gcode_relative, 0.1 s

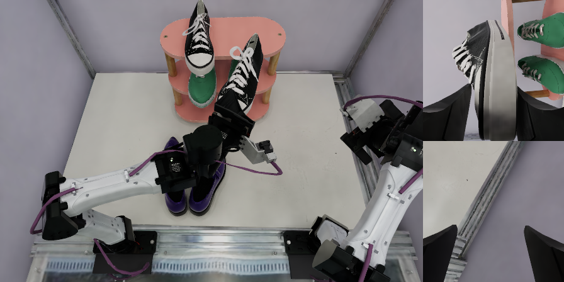R 223 -410 308, 74 -4 -67, 45 -70 55, 88. L 260 -27 413, 86 -51 -5, -1 8 -100, 48. Camera -165 7 947, 51 2 -86, 1 -100 -2

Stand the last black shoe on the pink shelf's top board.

T1 G91 G1 X0.0 Y0.0 Z0.0 A0.0 B0.0 C0.0 S88.5
T2 G91 G1 X3.9 Y-0.5 Z2.6 A-0.4 B0.2 C-0.1 S4.8
